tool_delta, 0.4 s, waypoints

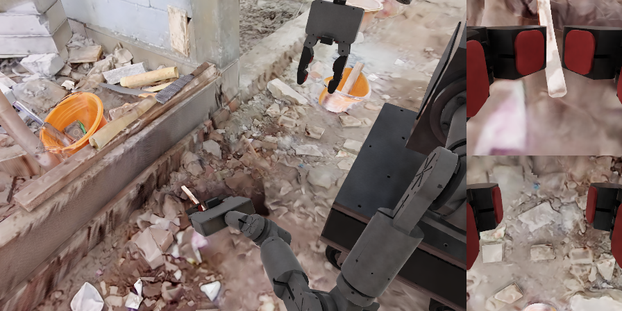R 334 685 1087, -12 97 -21, -88 0 48, 106. L -103 1001 732, -37 68 63, 88 3 48, 2. Camera 1058, 1 70 71, 100 -2 0

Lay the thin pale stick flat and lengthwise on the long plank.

R497499500500500500500 L557448445503500496498
